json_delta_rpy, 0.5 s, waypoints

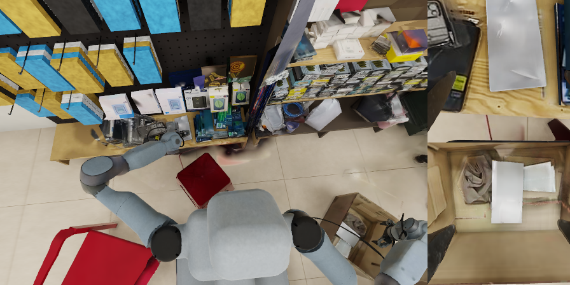R -91 -749 296, -5 -8 -100, -73 68 -1, 101. L 578 239 277, 52 1 -85, 6 -100 3, 101. Camera 52 55 1445, 35 -2 -94, -10 -100 -1

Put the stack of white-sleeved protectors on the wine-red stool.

{"right": {"position": {"x": -0.2, "y": -0.2, "z": 0.4}, "rotation": {"roll": -0.2, "pitch": -0.2, "yaw": -0.5}, "grip": 1.00}, "left": {"position": {"x": 42.3, "y": -14.3, "z": -66.2}, "rotation": {"roll": 1.2, "pitch": 0.8, "yaw": 3.5}}}
